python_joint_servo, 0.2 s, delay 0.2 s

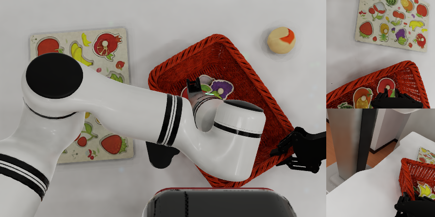R joints 15 76 -125 -72 -65 -73 40, 174 -174 80, -20 72 -67, 81 51 31, 14. L joints -84 -117 -34 -81 -50 91 -24, 288 -7 85, 30 4 -95, 94 15 30, 20. Camera 139 39 851, 17 2 -99, 1 -100 -2
right.servo_j([0.265, 1.321, -2.188, -1.262, -1.129, -1.277, 0.703])
right.gripper.move(0.014)
left.servo_j([-1.465, -2.048, -0.589, -1.419, -0.872, 1.587, -0.426])
left.gripper.move(0.020)

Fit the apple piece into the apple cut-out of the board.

right.gripper.move(0.010)
left.servo_j([-1.475, -2.056, -0.565, -1.401, -0.878, 1.557, -0.454])
